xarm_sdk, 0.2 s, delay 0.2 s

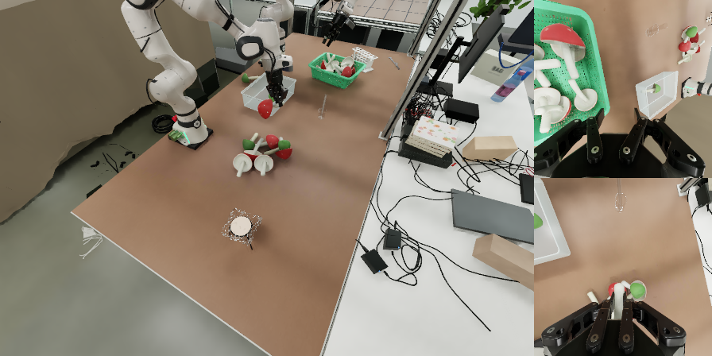R 440 -310 240, 21 -4 -98, 92 -33 21, 19. L 427 394 262, -26 -45 -85, -26 -82 52, 65. Camera 851 -1144 874, -31 51 -80, 87 48 -2
right.set_servo_cartesian([439.6, -309.9, 239.5, 167.8, -2.1, 70.5])
right.set_gripper_position(186)
left.set_servo_cartesian([427.0, 394.5, 262.0, 148.8, 5.5, -21.2])
left.set_gripper_position(628)

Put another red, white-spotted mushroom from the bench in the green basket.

right.set_servo_cartesian([402.7, -244.6, 259.4, 157.0, -6.7, 77.7])
right.set_gripper_position(0)
left.set_servo_cartesian([419.2, 320.5, 269.5, 140.7, 8.4, -29.3])
